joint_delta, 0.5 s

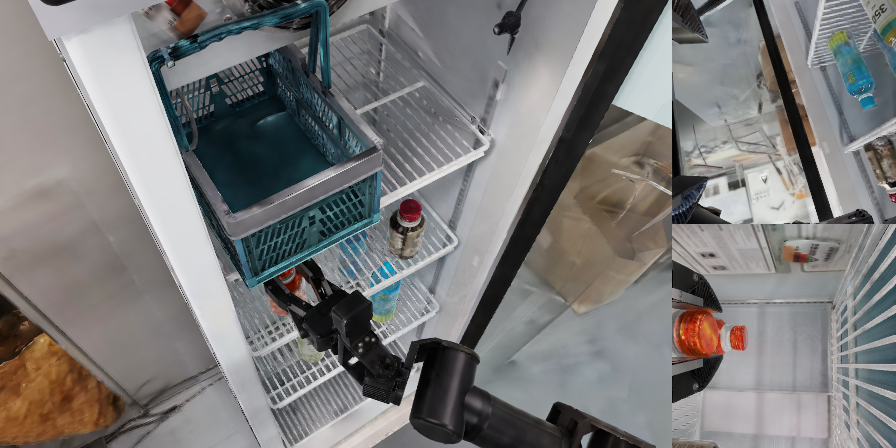R joints -12 -20 30 -118 -24 24 -31, 587 -81 409, 99 14 -1, 14 -99 0, 38. L joints 12 8 3 -119 66 81 -16, 284 -34 230, 17 -94 -29, -26 -33 91, 106. Camera 162 74 1177, 47 -29 -83, -53 -85 0

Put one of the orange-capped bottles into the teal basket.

R573430471336456550487462
